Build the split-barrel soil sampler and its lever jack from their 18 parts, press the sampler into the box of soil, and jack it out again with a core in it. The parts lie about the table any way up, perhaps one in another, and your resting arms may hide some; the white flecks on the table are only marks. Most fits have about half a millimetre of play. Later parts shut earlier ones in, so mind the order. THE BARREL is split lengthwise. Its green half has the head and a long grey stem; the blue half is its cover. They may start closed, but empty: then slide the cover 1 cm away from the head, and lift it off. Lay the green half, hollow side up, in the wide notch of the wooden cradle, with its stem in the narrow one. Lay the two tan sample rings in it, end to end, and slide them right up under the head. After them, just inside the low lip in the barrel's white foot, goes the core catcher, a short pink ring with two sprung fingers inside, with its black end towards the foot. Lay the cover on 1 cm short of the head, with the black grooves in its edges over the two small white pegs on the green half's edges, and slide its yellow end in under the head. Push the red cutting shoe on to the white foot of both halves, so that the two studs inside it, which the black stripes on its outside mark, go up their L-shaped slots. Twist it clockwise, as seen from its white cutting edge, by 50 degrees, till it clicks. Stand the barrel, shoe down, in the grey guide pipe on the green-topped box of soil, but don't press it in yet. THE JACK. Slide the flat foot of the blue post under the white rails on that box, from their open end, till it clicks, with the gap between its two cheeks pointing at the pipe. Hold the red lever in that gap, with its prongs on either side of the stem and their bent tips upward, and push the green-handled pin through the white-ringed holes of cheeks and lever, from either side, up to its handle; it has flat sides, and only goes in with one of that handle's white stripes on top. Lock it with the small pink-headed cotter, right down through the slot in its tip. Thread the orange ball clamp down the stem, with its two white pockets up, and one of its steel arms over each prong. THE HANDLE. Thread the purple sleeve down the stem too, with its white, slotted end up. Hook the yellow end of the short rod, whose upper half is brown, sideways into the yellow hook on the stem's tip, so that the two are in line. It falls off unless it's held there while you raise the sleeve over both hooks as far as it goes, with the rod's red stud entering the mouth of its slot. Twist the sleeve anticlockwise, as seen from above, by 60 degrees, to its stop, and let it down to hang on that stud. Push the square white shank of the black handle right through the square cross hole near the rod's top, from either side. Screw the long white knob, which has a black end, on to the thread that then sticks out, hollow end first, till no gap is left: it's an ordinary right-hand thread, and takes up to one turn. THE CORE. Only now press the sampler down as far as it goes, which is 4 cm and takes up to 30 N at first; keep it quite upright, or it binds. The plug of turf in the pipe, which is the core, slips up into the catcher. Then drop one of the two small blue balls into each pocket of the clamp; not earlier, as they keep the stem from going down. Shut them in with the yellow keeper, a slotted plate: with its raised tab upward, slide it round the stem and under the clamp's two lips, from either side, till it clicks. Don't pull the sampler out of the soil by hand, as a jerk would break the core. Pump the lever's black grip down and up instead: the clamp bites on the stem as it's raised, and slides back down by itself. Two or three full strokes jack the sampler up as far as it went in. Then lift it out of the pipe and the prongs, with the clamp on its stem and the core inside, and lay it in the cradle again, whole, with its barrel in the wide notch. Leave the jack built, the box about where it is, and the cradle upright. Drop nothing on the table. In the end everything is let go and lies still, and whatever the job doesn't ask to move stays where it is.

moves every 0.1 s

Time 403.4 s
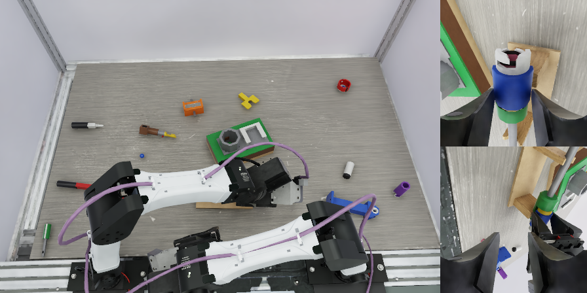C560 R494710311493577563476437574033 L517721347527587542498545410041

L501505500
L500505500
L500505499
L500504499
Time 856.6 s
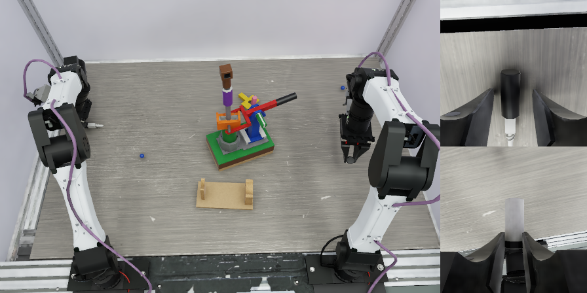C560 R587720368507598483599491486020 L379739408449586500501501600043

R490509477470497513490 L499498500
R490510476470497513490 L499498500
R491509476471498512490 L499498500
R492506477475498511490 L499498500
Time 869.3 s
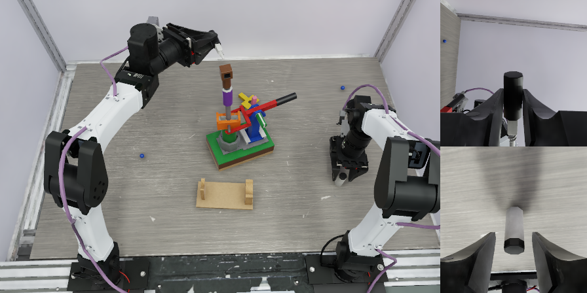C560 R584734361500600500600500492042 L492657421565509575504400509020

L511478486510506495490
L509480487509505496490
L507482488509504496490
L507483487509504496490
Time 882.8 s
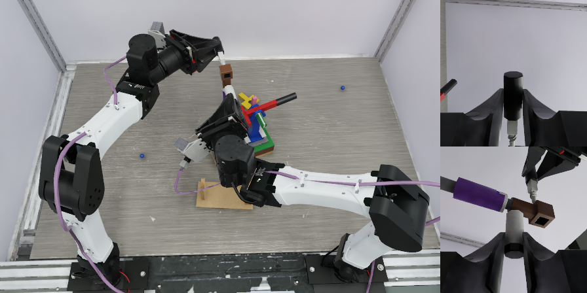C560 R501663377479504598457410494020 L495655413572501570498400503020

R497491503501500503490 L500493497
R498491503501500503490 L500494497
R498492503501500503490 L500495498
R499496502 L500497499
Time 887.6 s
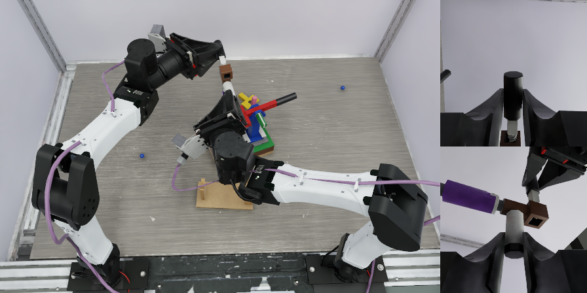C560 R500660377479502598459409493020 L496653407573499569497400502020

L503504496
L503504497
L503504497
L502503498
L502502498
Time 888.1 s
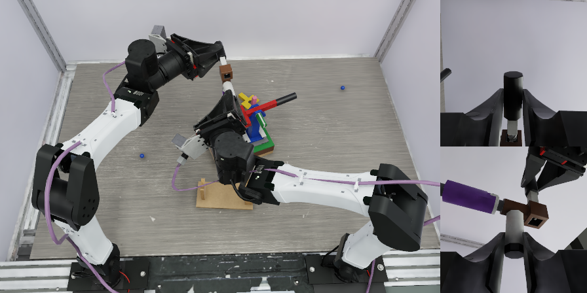C560 R500660377479502598459409493020 L496653407573500568497400502020

L502502498
L500502500
L500502500
L500502500
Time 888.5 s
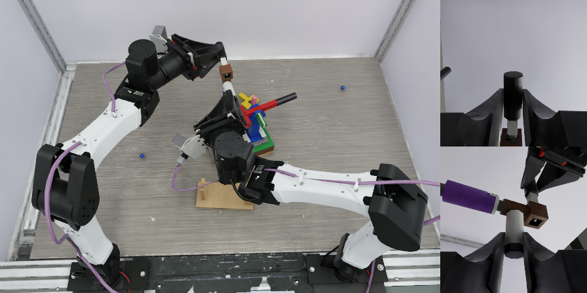C560 R500660377479502598459409493020 L497653406574500567498400502020

L500502501
hold
hold
hold
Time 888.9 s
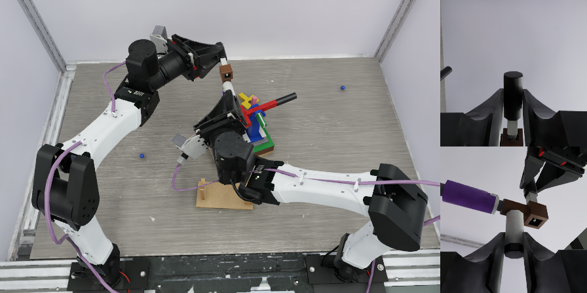C560 R500660377479502598459409493020 L497653406574500567498400502020

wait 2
L500500499
L500500497
L500500495500499500490
L500500493
L500500492
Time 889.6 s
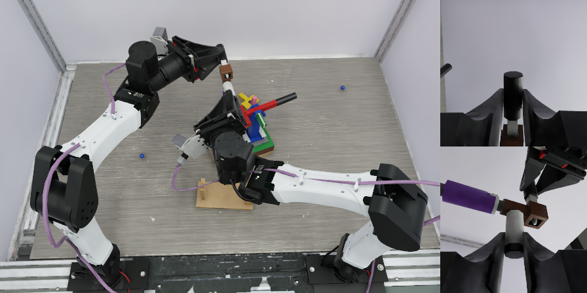C560 R500660377479502598459409493020 L497653405574500567498400503020

L500500493500497499490
L500501493
L500501494
L500501495
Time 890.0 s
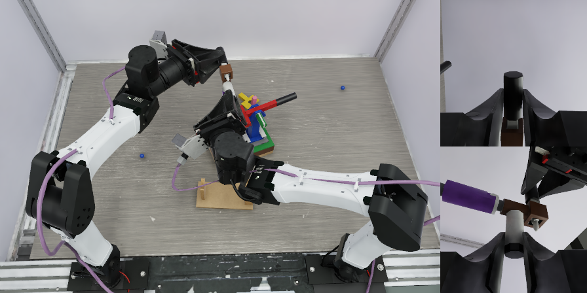C560 R500660377479502598459409493020 L497653402573500569498400503020

L501500493
L502500492
L502501492
L503500493
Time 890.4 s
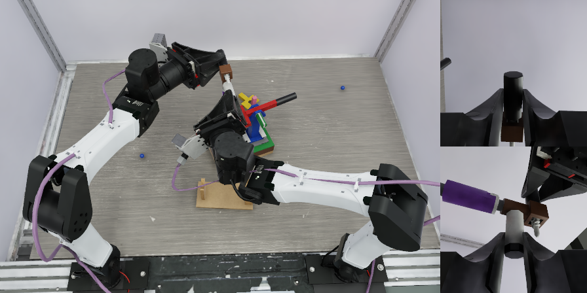C560 R500660377479502598459409493020 L497653400573500569498400503020

L502500494
L502501496
L502500497
L502501497
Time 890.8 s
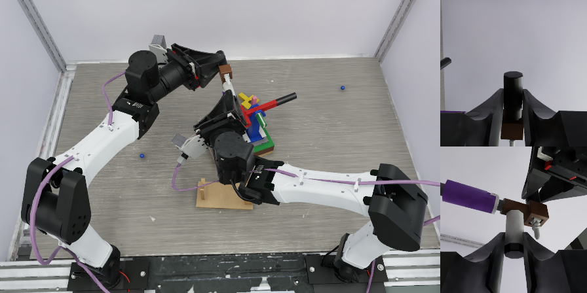C560 R500660377479502598459409493020 L497653399572500570498400503020

L502500497
L503500497
L503501497
L503500497
L502500497
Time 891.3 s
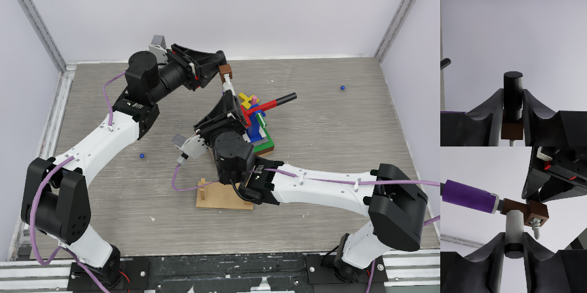C560 R500660377479502598459409493020 L497653399571500570498400502020

L502501497
L502501498
L502501498
L502501498
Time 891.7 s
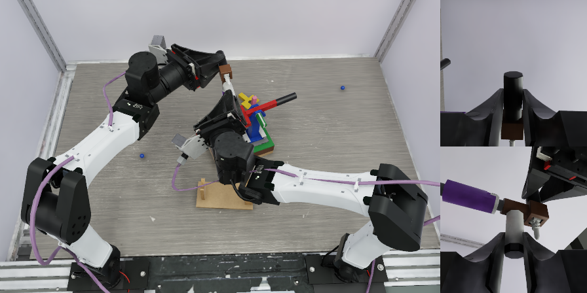C560 R500660377479502598459409493020 L497653399571499570498400502020

L502501498
R502500494 L503498499501501500490
R504499489 L505496499502500501490
R506499484501499501490 L506497499
R509500480 L507498499502499502490
R510499477 L506499501502499503490
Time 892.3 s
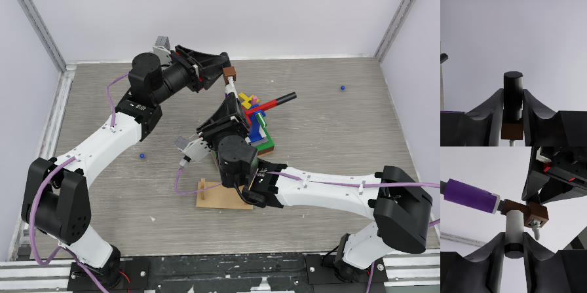C560 R502661375478502598460409493020 L500653397573499568498400501020

R509498476501498502490 L502500504502498503490
R508493477501498503490 L498500507501497503490
R508490481501499503490 L497500508501496502490
R507489485501499503490 L497500509501496502490
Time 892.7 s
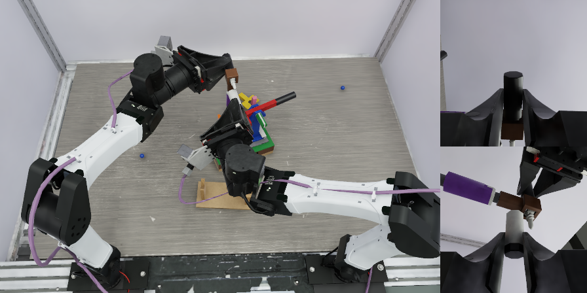C560 R504658370475500597462408491020 L501653396574499568499400500020

R505491489 L497500509500496502490
R503493492 L496501509500496502490
R502494493 L496501509500496502490
R502493493 L496501509500496502490
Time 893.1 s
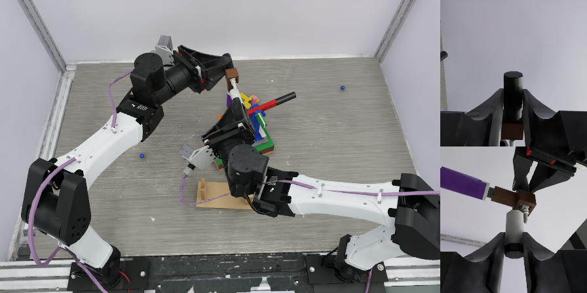C560 R505657369475500597463408490020 L501653396573500568500400500020

R502490493 L496501508500497501490
R502488493 L497501507
R502487494500501500490 L497500506
R502488494 L498500505
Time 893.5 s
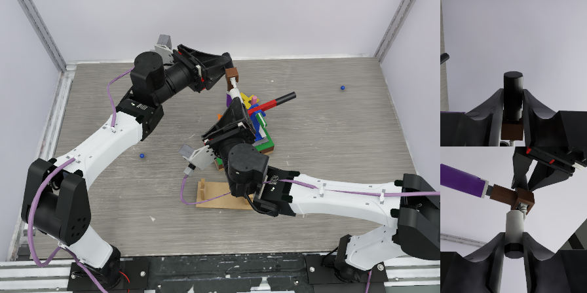C560 R505656369475501597462408491020 L501653397572500569501400500020

R502489494 L500501503
R502490494 L501500502
R502490494
R502490493
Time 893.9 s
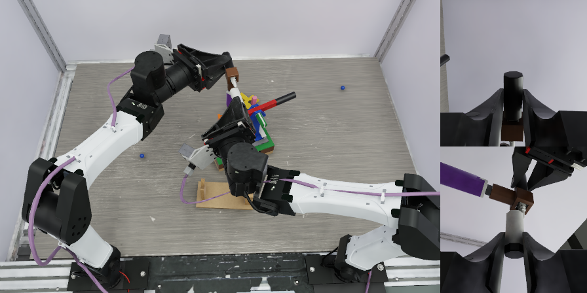C560 R505656369475501597461408491020 L501653398572501569501400500020

R502491493
R502491494
R502495497
R502499499
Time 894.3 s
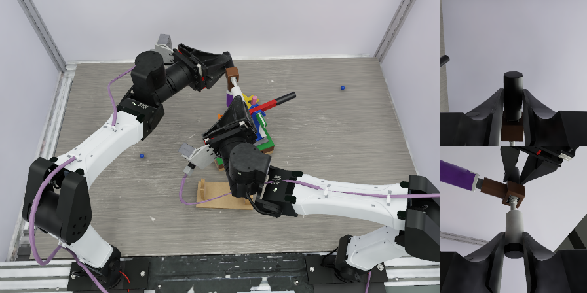C560 R505653368476500597463408491020 L501653398572500569501400499020

R500503500
R499503500
R499503500
R499503500
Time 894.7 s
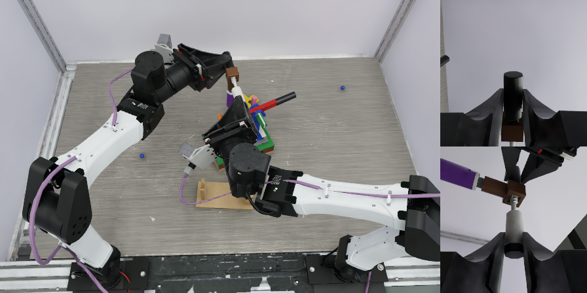C560 R506653368476500597463408491020 L501653398572500569501400499020

R499502500
R499502500
R499502500
R499502500
R499502500
R499499502
R500497504500500500490
R500497504
R500498505
R499498505500501500490
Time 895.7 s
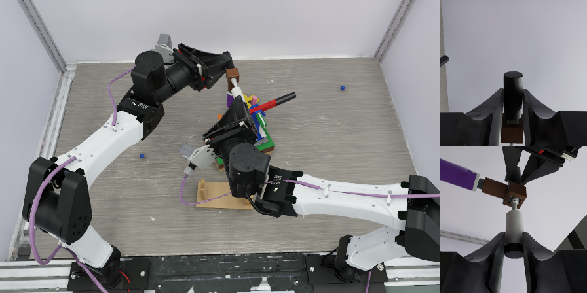C560 R505653368476501597462408491020 L501653398572500569501400499020

R499498505
R498499506
R498500507
R498500508
R498501508500502499490
R498501509
R499501509
R500500509
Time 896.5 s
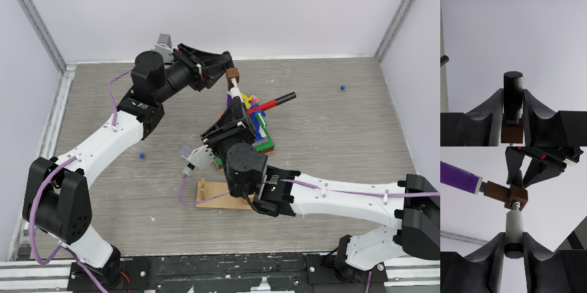C560 R505654368476501597461408492020 L501653398572500569501400499020

R501499509
R501499508
R500498508
R500498507
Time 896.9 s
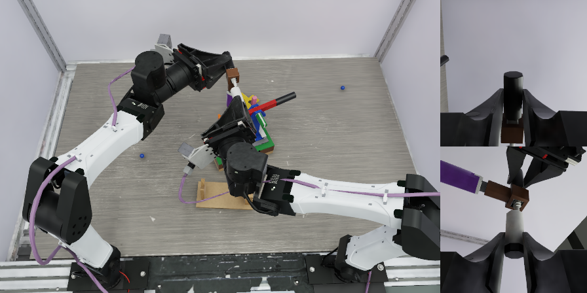C560 R505654369477501597461408492020 L501653398572500569501400500020

R500498507
R500499506
R499499504
R499499501
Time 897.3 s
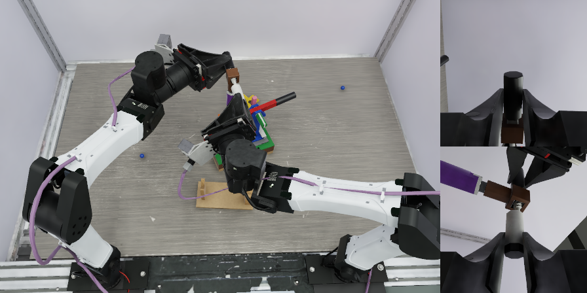C560 R505654370479501598461408492020 L501653398572500569500400500020

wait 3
R499498500
R499497501
R499497501
R500498502
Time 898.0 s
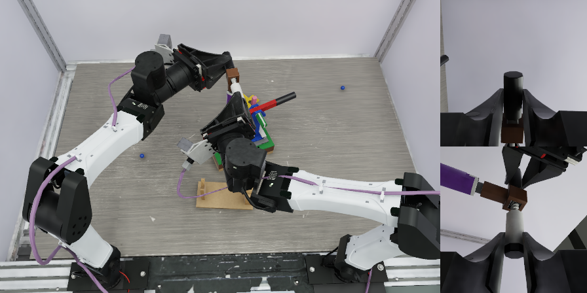C560 R505653370478500598462408492020 L501653398572500569500400500020

R500500502
R500501502499501499490
hold
hold
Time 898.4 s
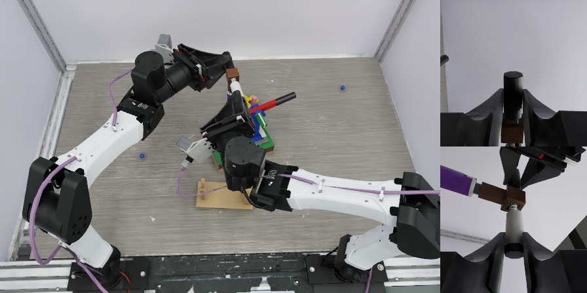C560 R505653371478500598462408492020 L501653398572500569500400500020

R501502500
R501503500
R501502500
R500502500
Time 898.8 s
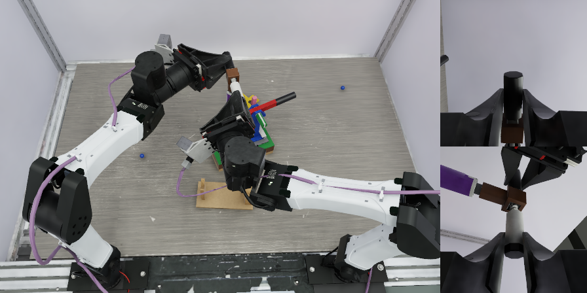C560 R505653371478501598461408492020 L501653398572500569500400500020

hold
hold
hold
hold
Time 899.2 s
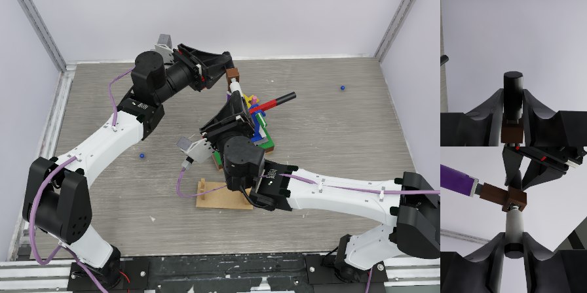C560 R504653371478501598460408492020 L501653398572500569500400500020

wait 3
R501498501501500501490
R500496501501501502490
R500496502
R500497503
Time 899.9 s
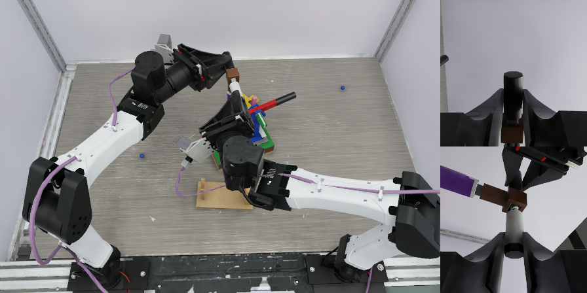C560 R504653371479501598461408493020 L501653398572500569500400500020

R501498503
R501499503501501501490
R501499504
R500499504
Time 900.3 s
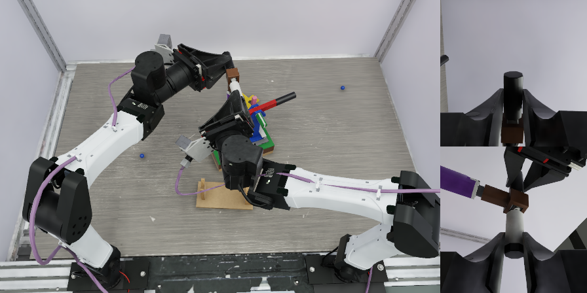C560 R504654372480501598460408493020 L501653398572500569500400500020

R501499504
R500499504501501500490
R500499503
R500499503
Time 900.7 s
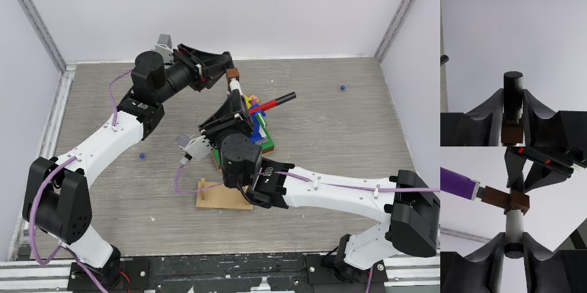C560 R504654373481501598461408493020 L501653398572500569500400500020

R500499502
R500499502
R500499502
R500499502
R500499502
hold
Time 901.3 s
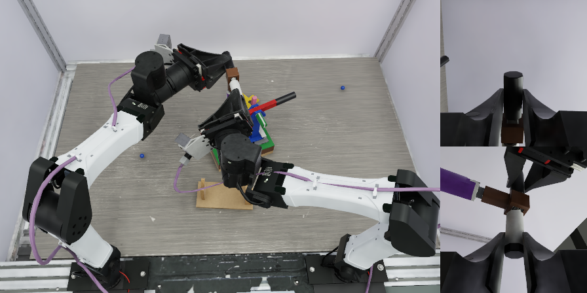C560 R504654373481501598461408493020 L501653398572500570500400500020

hold
hold
hold
R500494500499500511490
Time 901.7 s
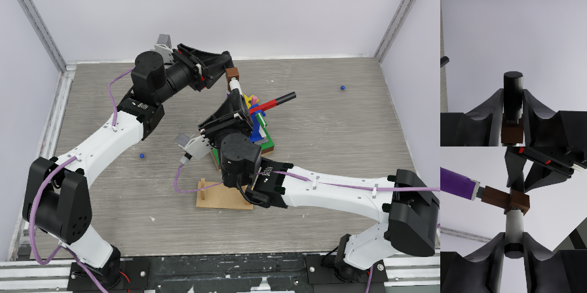C560 R504654373481501598460408493020 L501653398572500570500400500020

R499490499497500522490
R498489499494499538490
R498491499491499550490
R499492499490499559490 L501502499
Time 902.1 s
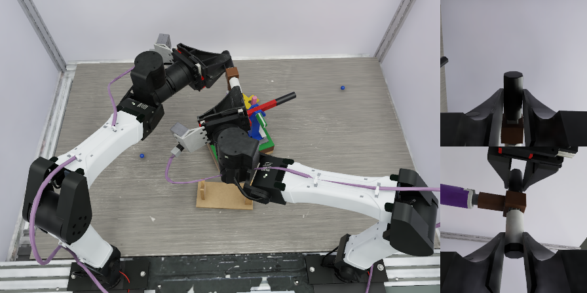C560 R504652374482502598488401500020 L501652398572499570500400499020

R500492499490499564490 L501502499
R500491499489499567490 L501502499
R500491498489499568490
R501492497489498568490
